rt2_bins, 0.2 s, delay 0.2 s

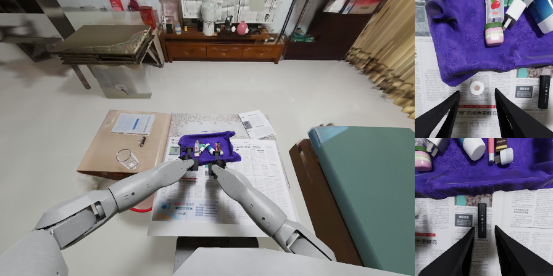R 505 9 65, 35 0 -94, 4 -100 1, 33. L 528 168 64, 34 0 -94, 0 -100 0, 56. Base. Camera 160 63 915, 56 0 -83, 1 -100 0

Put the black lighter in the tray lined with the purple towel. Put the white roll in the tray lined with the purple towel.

0 132 126 130 128 126 127 159 128 128 128 128 128 128 95 128 128 128
